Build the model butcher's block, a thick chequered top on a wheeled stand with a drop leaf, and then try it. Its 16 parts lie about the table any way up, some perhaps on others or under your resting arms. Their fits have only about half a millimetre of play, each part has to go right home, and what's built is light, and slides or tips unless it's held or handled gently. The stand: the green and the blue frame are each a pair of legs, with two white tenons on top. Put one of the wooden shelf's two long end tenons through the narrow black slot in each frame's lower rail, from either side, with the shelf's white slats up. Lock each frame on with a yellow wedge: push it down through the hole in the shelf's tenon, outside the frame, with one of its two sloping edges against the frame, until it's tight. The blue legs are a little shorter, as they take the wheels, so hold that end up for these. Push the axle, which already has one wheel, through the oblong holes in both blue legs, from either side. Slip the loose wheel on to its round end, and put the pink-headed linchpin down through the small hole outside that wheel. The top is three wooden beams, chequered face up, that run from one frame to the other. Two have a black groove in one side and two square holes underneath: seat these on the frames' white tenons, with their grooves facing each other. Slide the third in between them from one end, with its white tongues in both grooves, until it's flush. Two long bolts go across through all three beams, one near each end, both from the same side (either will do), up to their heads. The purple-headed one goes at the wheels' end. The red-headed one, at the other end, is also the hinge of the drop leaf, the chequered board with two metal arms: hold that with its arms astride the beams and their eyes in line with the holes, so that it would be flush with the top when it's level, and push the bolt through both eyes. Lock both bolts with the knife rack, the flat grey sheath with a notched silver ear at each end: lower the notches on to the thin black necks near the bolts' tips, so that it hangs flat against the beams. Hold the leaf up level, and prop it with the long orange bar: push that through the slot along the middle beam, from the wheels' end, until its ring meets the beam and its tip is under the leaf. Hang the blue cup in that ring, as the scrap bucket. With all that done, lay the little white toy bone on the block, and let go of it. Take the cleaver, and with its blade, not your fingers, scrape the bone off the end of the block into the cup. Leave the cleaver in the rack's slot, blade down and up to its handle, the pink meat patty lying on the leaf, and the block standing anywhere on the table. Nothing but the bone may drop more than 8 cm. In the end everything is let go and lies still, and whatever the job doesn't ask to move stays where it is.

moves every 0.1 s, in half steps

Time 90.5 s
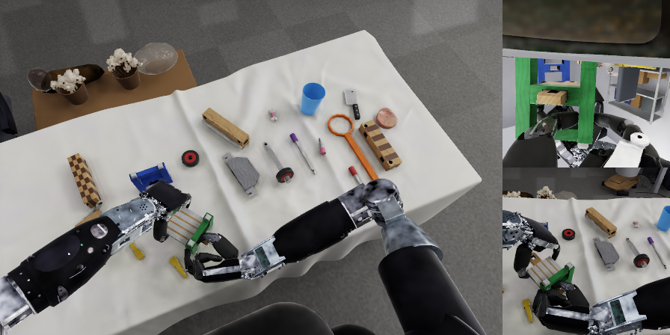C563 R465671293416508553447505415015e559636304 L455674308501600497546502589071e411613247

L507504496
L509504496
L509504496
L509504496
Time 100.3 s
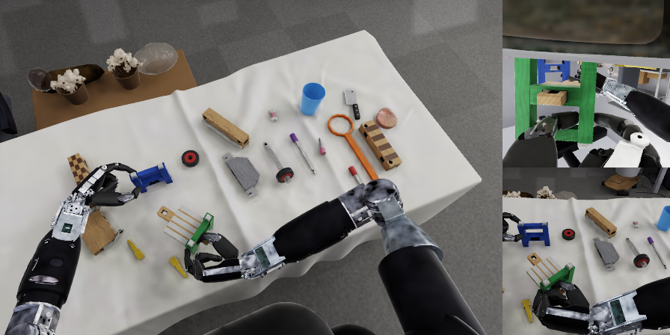C563 R465671293416508553447505415015e559636304 L428672332587534536462500592033e415639245

L504506499498500499493
L504504499498500499491
L504504499500500500494
L502504499500500500480
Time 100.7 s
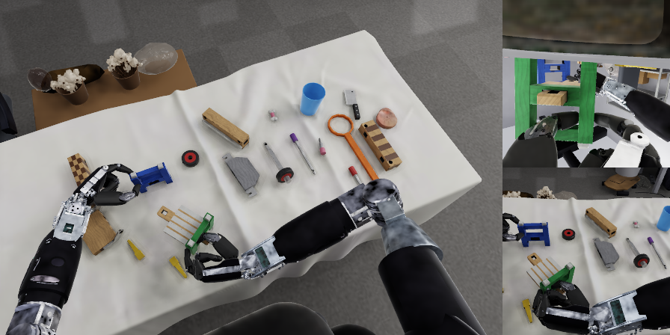C563 R465671293416508553447505415015e559636304 L429673332587534536461500592019e415639245

L502502499498500499482
L502502499498500499488
L501502498500500500488
L498502499500500500488
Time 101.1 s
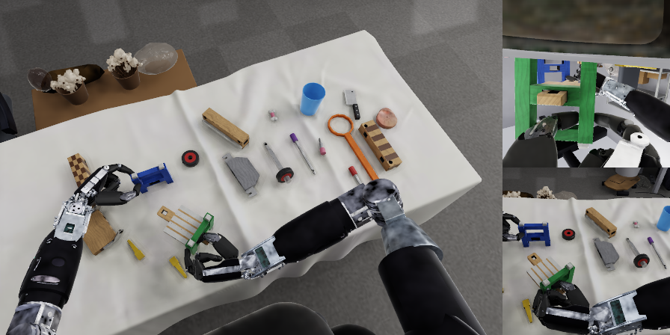C563 R465671293416508553447505415015e559636304 L429673332587534536462500592017e415639245

hold
hold
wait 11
L501486498
L501472498
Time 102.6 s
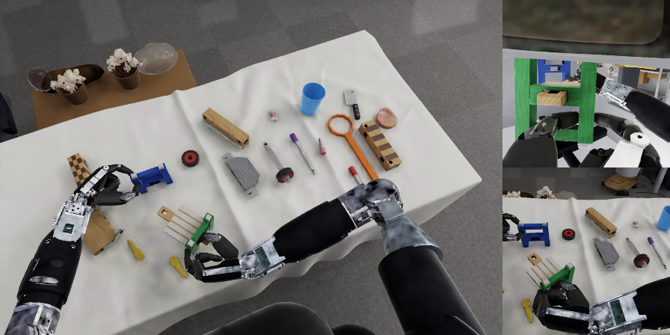C563 R465671293416508553447505415015e559636304 L429672332587534536462502592017e414639244

L504450493
L507436489
L502456492
L501482498
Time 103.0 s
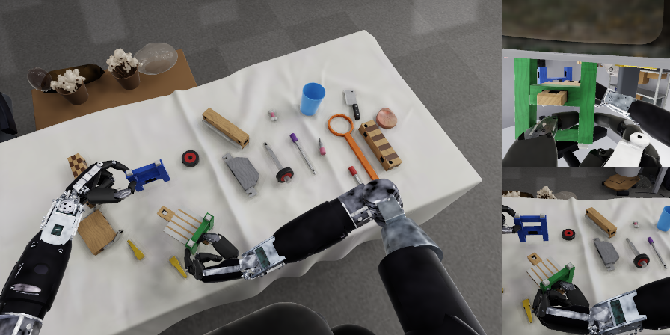C563 R465671293416508553447505415015e559636304 L430664330587535536462501592017e409636240

L504492501
L501492502
L501492502
L502492501
L502494501
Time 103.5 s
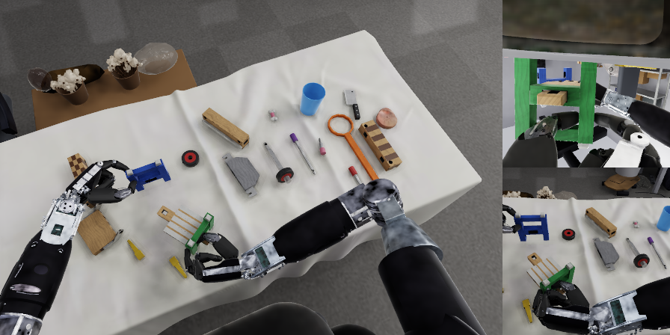C563 R465671293416508553447505415015e559636304 L430664330587534536462501592017e409636240

L499496502
hold
hold
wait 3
L504504478501482502490
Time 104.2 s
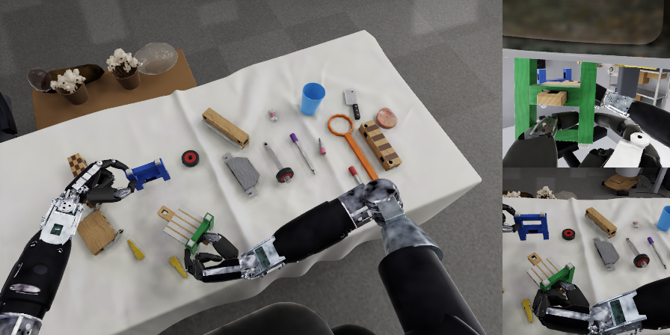C563 R465671293416508553447505415015e559636304 L430663330586534539459500591017e408636238

L507506456503466505490
L504514439503454505490
L506514439505446505490
L508516440505446505490
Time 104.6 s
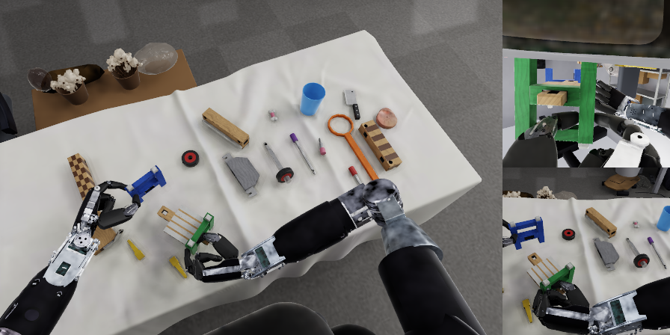C563 R465671293416508553447505415015e559636304 L431664319564534569428493569017e401638223

L509514442505448505490
L518516449501462504490
L524518455499476502490
L525516469500490500490e513536473
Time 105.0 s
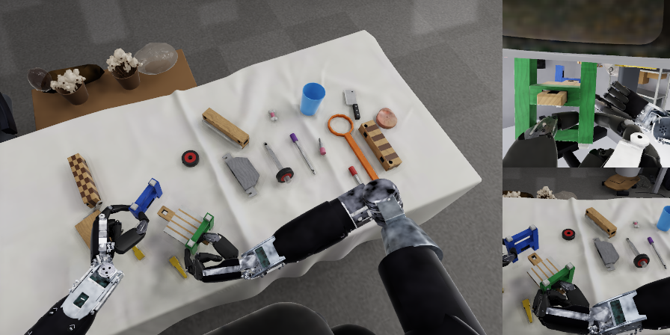C563 R465671293416508553447505415015e559636304 L435666310543534584413489549017e401643214

L526516480e515538481
L515512490
L505504495
hold
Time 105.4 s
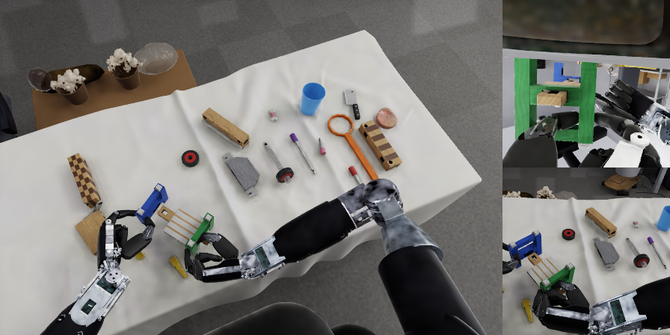C563 R465671293416508553447505415015e559636304 L437668308543534583413490549017e402647212

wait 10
L504502501498502499490
L508504500499504498490
L508502502
L504502501
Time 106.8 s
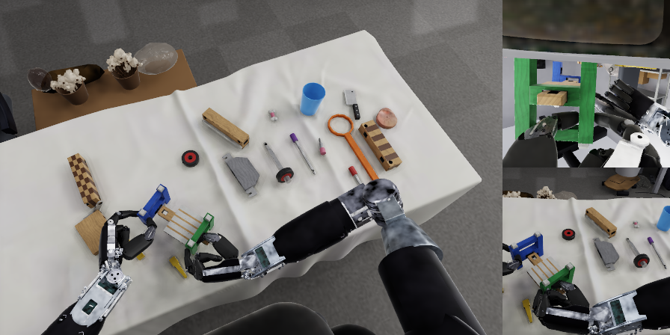C563 R465671293416508553447505415015e559636304 L438668308545534583414491550017e403647212

hold
hold
hold
hold
hold
hold
hold
hold
hold
hold
hold
L500498500
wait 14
L504500499498500501490
L507498498495500503490
L509498498493498502490
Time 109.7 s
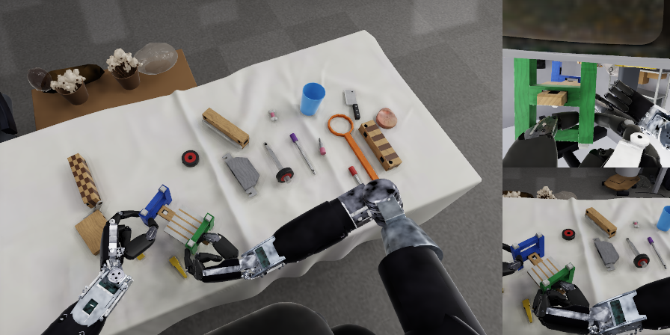C563 R465671293416508553447505415015e559636304 L439668308545536582414492551017e403647212

L509498498493498502490e509516496
L507498498e512520493
L505506495505502495490
L503508495510502492490
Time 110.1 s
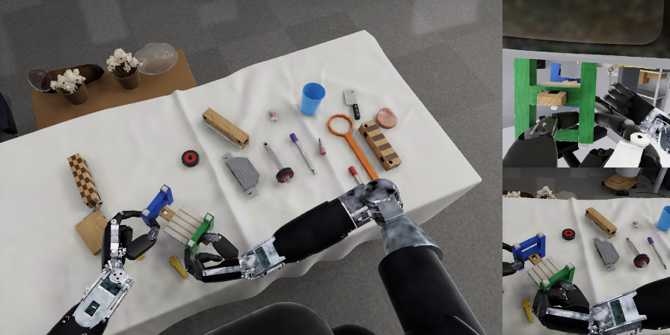C563 R465671293416508553447505415015e559636304 L440667308545536582414492551017e404650211

L502510494510500492490
L501510496510502492490
L503506497500500500490e513522489
L505504497490498506490e514520493
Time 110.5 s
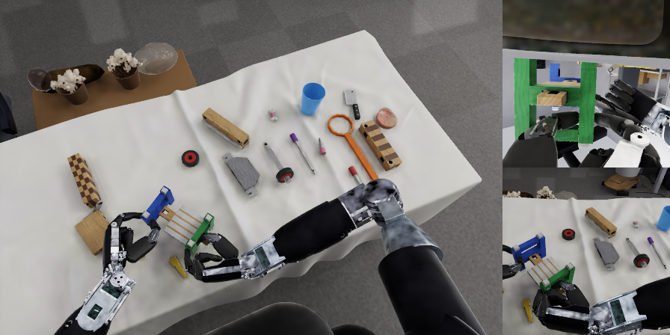C563 R465671293416508553447505415015e559636304 L441668307546533583414491551017e405652210

L505504497493498502490
L504504499
L504504499
L502504499
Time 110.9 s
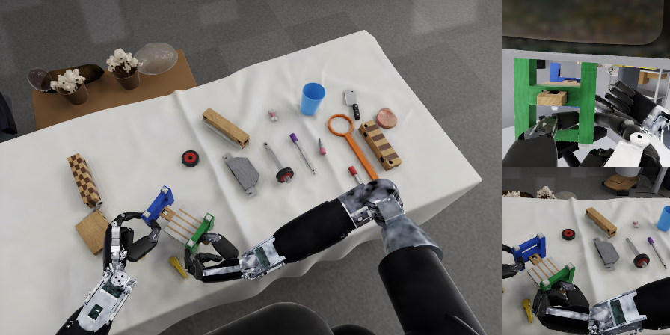C563 R465671293416508553447505415015e559636304 L441668307545534583414492550017e406653209

L502504499
L502504499
L502504499
L502504499
L501504498
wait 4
L504502499499502498490
L507502498497504497490
L507500498
L505500497
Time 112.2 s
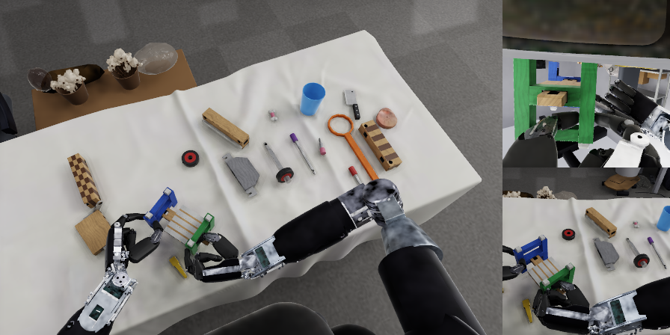C563 R465671293416508553447505415015e559636304 L442669307547535581415494552017e406654209

L507500496e510516492
L507500496e513518491
L505500497
hold
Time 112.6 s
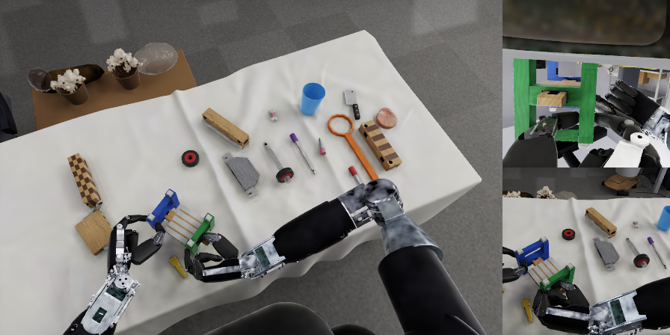C563 R465671293416508553447505415015e559636304 L443669306547535581415494552017e408656208

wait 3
L505498497
L507500496
L509500496
L507500496
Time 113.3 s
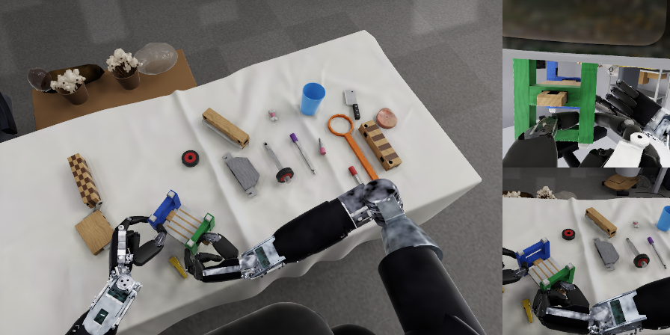C563 R465671293416508553447505415015e559636304 L444669305547535581415494552017e408656208

L507500496
L509500496e512516493
L510500494e515518491
L510502494
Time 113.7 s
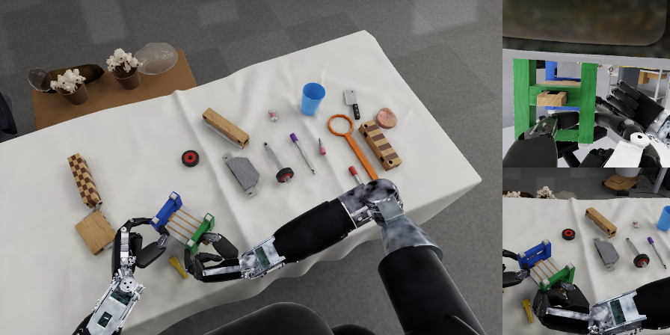C563 R465671293416508553447505415015e559636304 L446669304547535581415494552017e410658207

L507500496
L507500498
L507500496
L509500496
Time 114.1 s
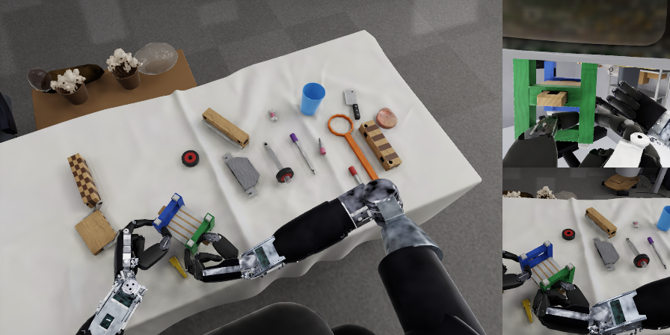C563 R465671293416508553447505415015e559636304 L447669303547535581415494552017e410659206

L509500496
L509500496e512512495
L507500496e510512494
L507502498
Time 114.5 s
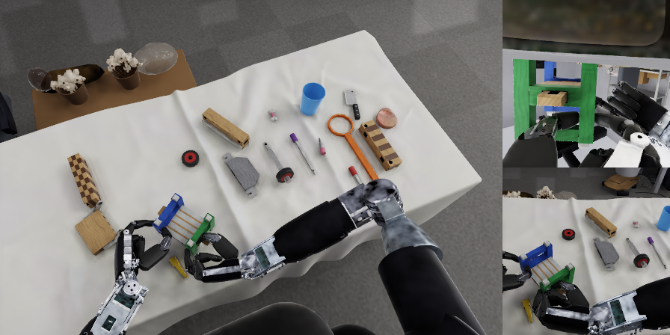C563 R465671293416508553447505415015e559636304 L447669303545535582414493551017e412660205

L507502498
L507502498
L507502498
L507500498
L507500498
L507502498
L507502498
L507500498
L507500498
L507502498
L507500498
R498502501497500495490 L504504499497502495490
R495502503496500491490 L502506501496502493490
R495502503494500490490 L502506501496502493490
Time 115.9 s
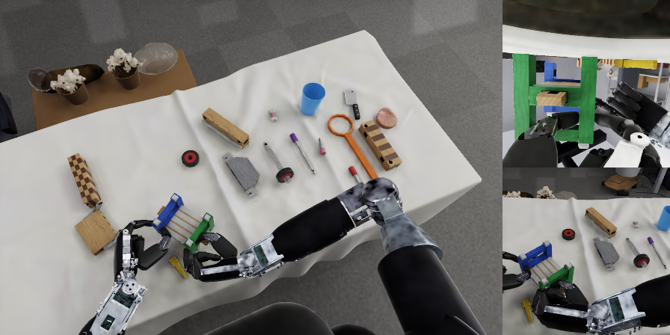C563 R465671293416512553447506415015e559635305 L447670303546535581414496551017e412661205

R495502505494500490490 L502506501496502493490
R495502505494500490490 L501508502494502490490
R495502505494500490490 L501506502496500491490
R497502503497500495490 L499504502496500493490
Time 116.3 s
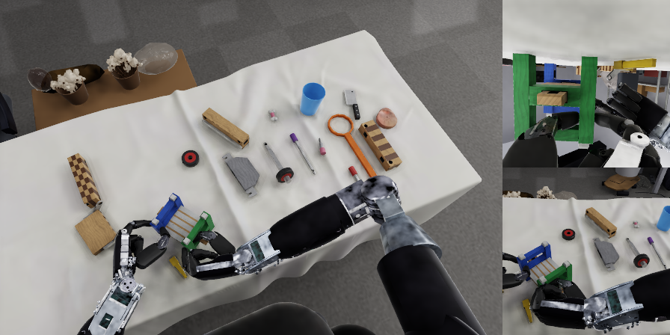C563 R464671294417520552448506415015e558634305 L446671304548536580414502551017e412661205

L499504502496502493490
L499504504498502493490
hold
hold
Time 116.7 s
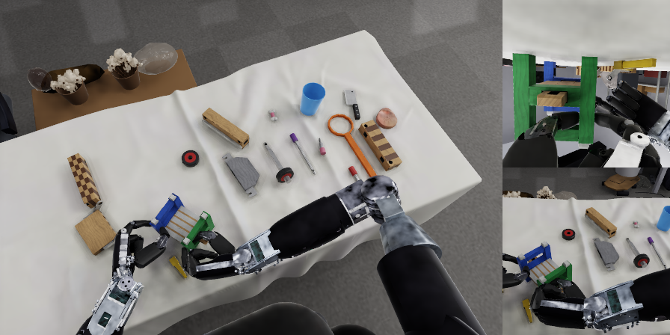C563 R464671294417520552448506415015e558634305 L445672304550536579414506551017e413661205

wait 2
L502498501500500500516
L502498501500500500516
L500500500500500500511
hold
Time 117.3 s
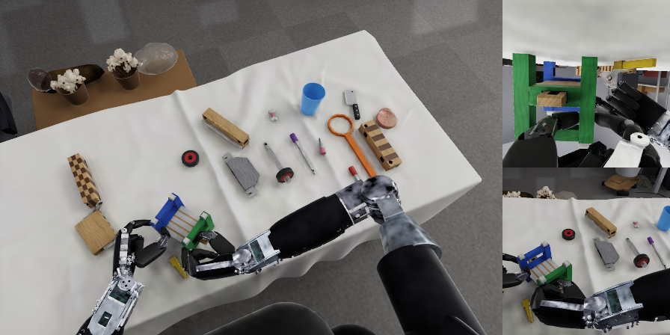C563 R464671294417520552448506415015e558634305 L446672304550535579414506551020e412661205

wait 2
L497492495
L494484490
L485468479
L479456472
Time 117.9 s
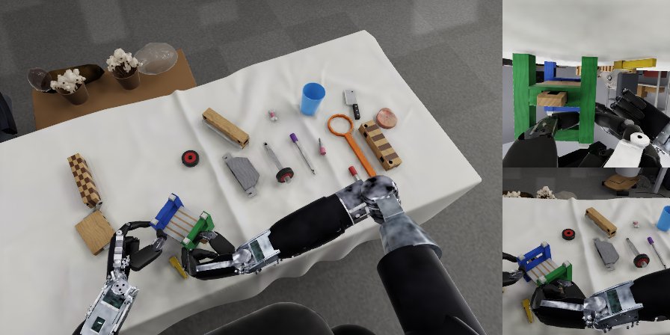C563 R464671294417520552448506415015e558634305 L444667301550535579415506552021e411660203

L486474482
L495494495
hold
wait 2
R499502502501500498518
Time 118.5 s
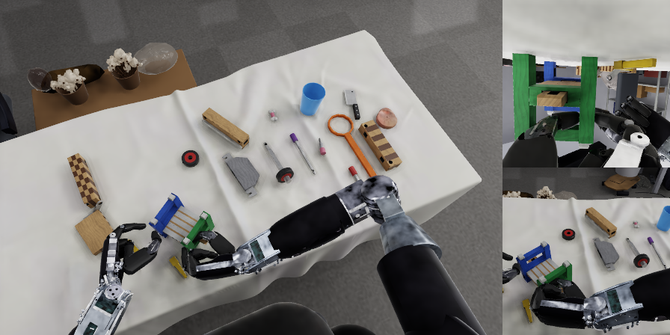C563 R464671294417520552448506415015e558634305 L443665300550535579414506551021e410658202

R499502502501500498518
R499502502500500500511
R498496499
R498496499
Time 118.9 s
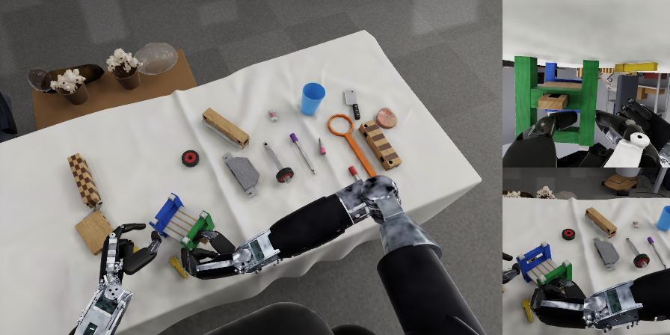C563 R464672294417521552448506415021e558634305 L443665300550535579414506551021e410658201

R498496499
R505496495
R513494491
R532492480
R547490471
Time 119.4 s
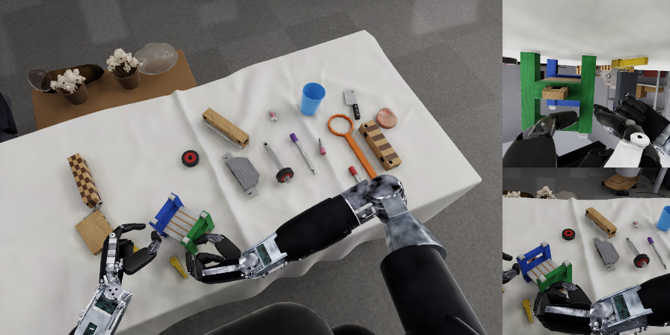C563 R468670291417520552448506415021e561633305 L443665300550535579414506551021e410658201

R532494482
R512498495
R502500501
hold
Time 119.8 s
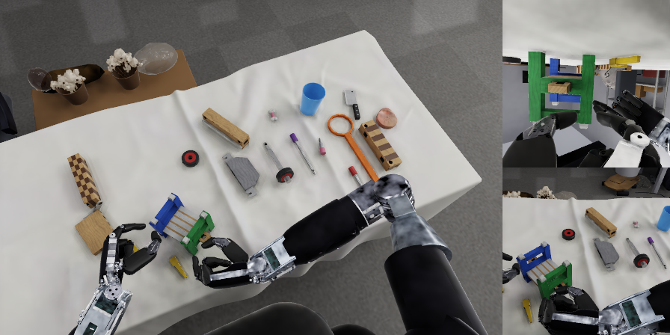C563 R471670289417520552448506415021e562634305 L443665300550535579414506551021e410658201

hold
R479516470485516488500
R456530441472530474500
R449528437469526477500
R457528458472524480500
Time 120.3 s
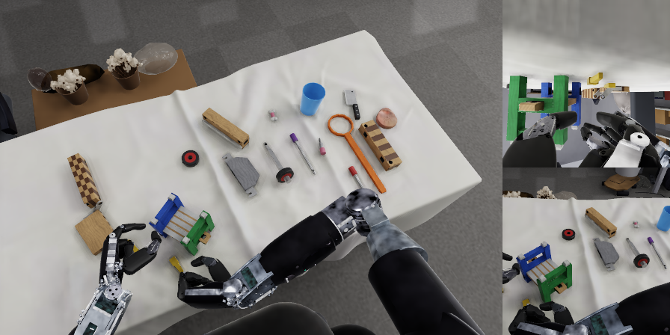C563 R464676280433543561433502425021e552642301 L443665300550535579414506551021e410658201

R471528486484514490500
R479526503
R492516508
R498504499
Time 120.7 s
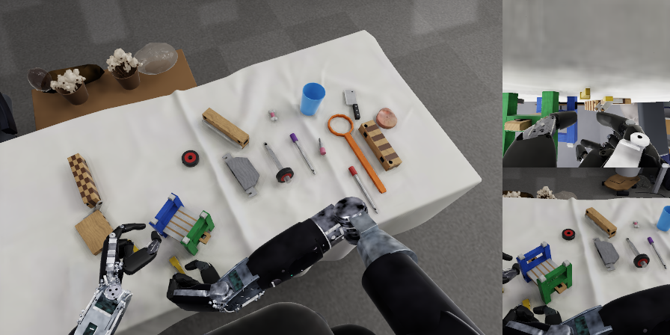C563 R460680280437548561430500428021e547645299 L443665300550535579414506551021e410658201

hold
hold
R495512503
R492520508
R492522508
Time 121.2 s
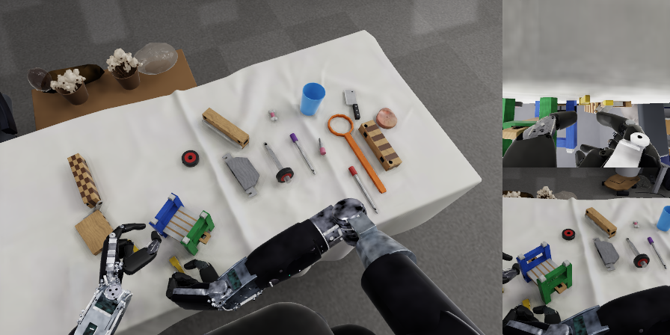C563 R459682281437547561431500428022e547646298 L443665300550535579414506551021e410658201

R492518506
R495510503
R497508503
R497510503
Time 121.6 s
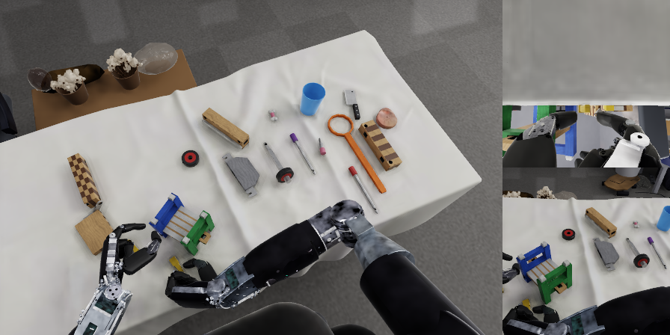C563 R458684282437548561431500428022e546647298 L443665300550535579414506551021e410658201

R497510505
R495508503
R495506503500500500492
R497504503500500500492
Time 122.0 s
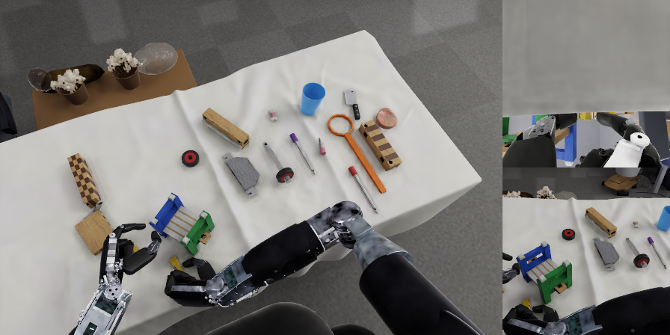C563 R458686283437548561431500428022e546647297 L443665300550535579414506551021e410658201

R499502504500500500491
R497502503500500500493
R498502501500500500488
R499502502500500500490
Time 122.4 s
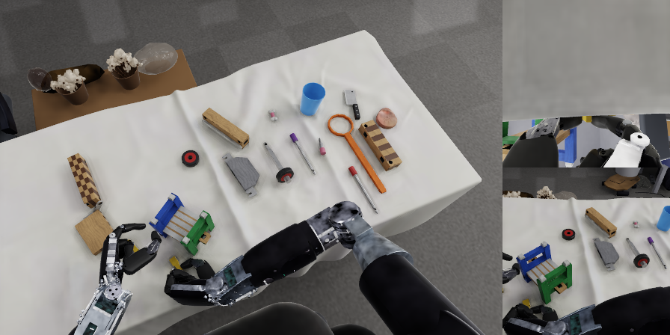C563 R457687283437547561431500428008e545647297 L443665300550535579414506551021e410658201

hold
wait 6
R501486498
R501470498
R502450492
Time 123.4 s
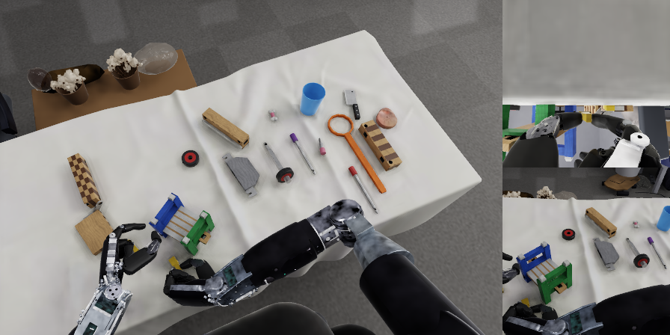C563 R458683283437548561431500428008e546646298 L443665300550535579414506551021e410658201

R503440488
R502460492
R501486498
hold
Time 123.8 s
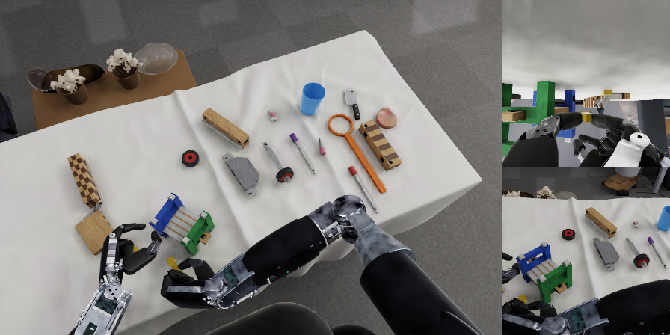C563 R458677281437548561431500428008e546643300 L443665300550535579414506551021e409658203

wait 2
R517456505512500501497 L515474512491514494500
R533416507524500502497 L530448527483528487500
R539394510534498505497 L534428536480540482500
R543390511540496504497 L534430536476548481500e464430581
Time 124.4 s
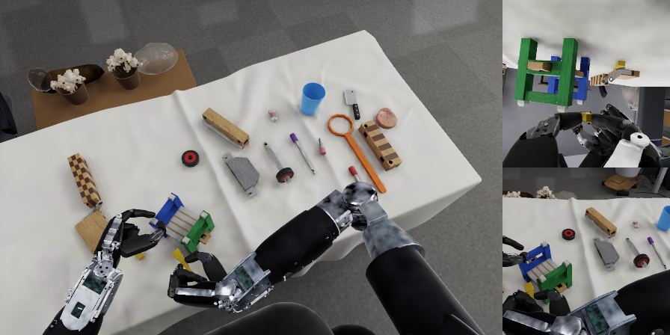C563 R465660283436535569431513429008e551636304 L450655304572539558431525568021e407652212

R548390523545496504497 L531428537474550481500e466412588
R551394532548498505497e551452518 L531428537472554480500
R557420557550498507497e578456510 L533428540472552480500
R562448577546498506497 L535428540474550481500
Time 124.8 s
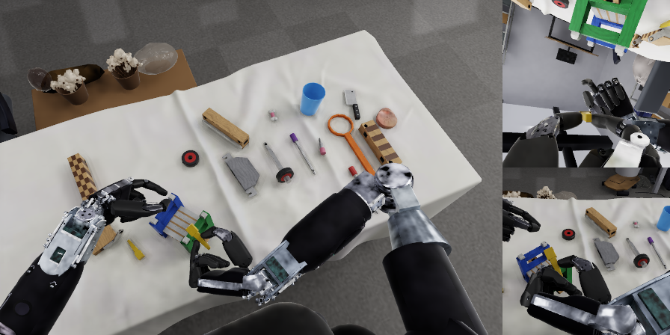C563 R476641292433506574432535435008e562625308 L457642311593533516468551580021e404636230

R552482601545500502497 L536434534478544482500e521418584
R537504611543500503497 L533442532481538485500e528420576
R493524589535502501497e511496499 L529474522491522494500
R455534560531502500497e457520507 L530502512498506499500
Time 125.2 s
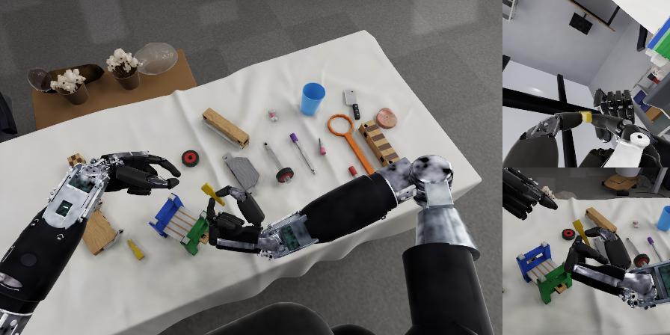C563 R479643311433483572431551448008e571618307 L463633316596525492491562578022e408625243

R464524526515500500497 L518512503
R488506505 L506506500e499490502
Le498488501
hold
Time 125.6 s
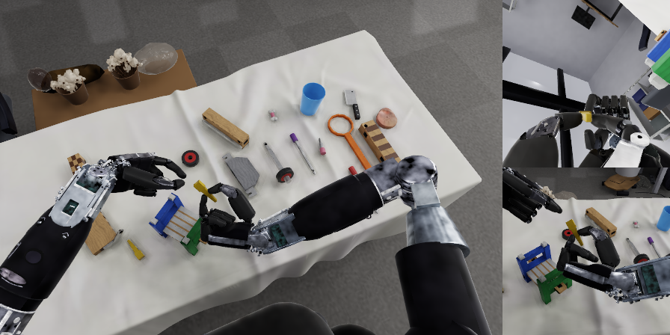C563 R476645313433480571432553450008e567619308 L465635316597524491491563577022e408624244

hold
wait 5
L504506499499502502500
L509510498
L513512497499504502500
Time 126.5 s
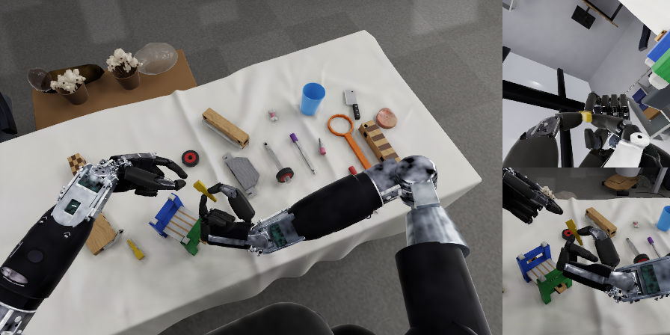C563 R476645313433480571432553450008e567619308 L466636316596526490491562578022e409624244

L513512497e501484504
L511510497e501480504
L502504501
L504506499
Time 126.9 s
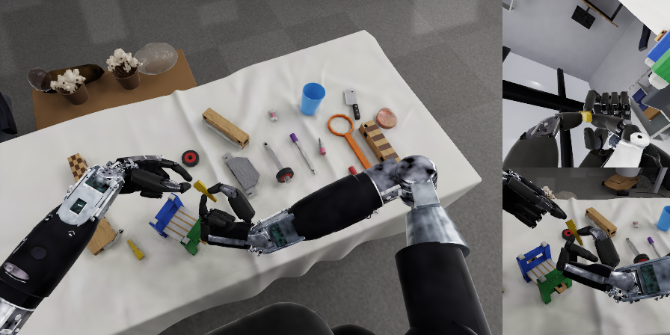C563 R476645313433480571432553450008e567619308 L467637316596526489492563578022e409622245

L506506500501502502500
L509508498e503486505
L509508498e501482504
L504506499
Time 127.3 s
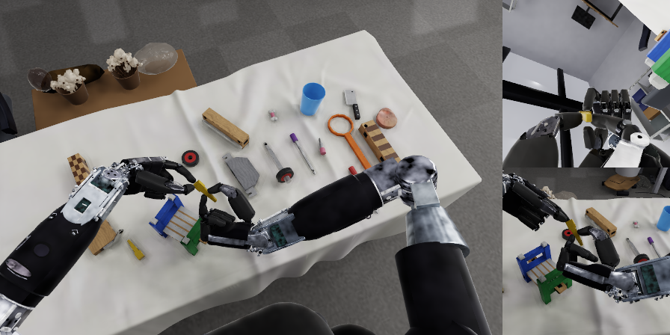C563 R476645313433480571432553450008e567619308 L469639315596527488492562578022e409620246

L504506499
L504504499499502502500
L507506498
L509508498
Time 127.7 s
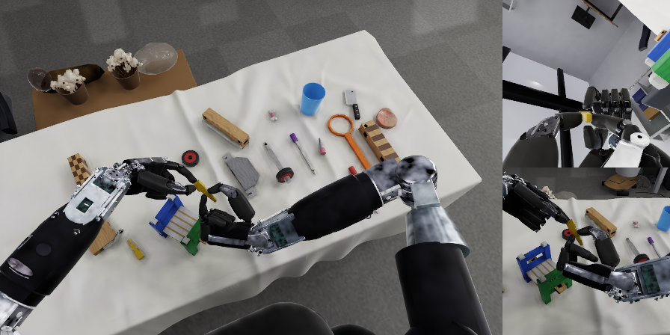C563 R476645313433480571432553450008e567619308 L470640315595528488492562578022e410620246

L509508498e501488502
L507508498e501486502
L504502499500500500493
L504502499500500500493
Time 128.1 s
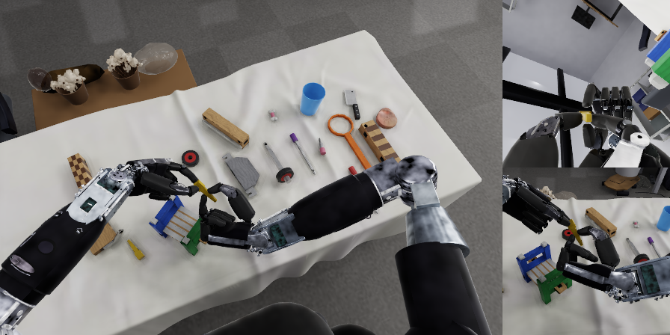C563 R476645313433480571432553450008e567619308 L471641315595528488492562578022e410618246

L505502497500500500491
L507502498500500500493
L505502497498502499487e501490502
L503500497498502499490e501490502
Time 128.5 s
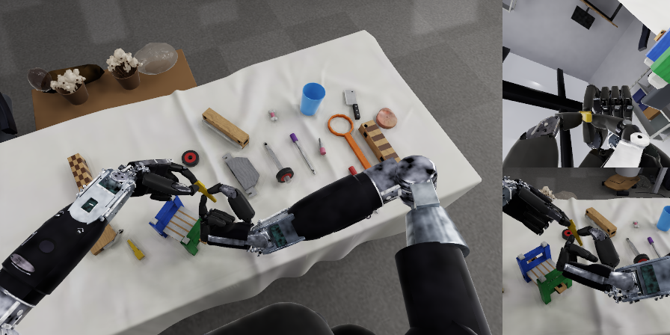C563 R476645313433481571432553450008e567619308 L471641315595527488492563578009e410618247

hold
hold
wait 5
R500500500500500500520
R500500500500500500520
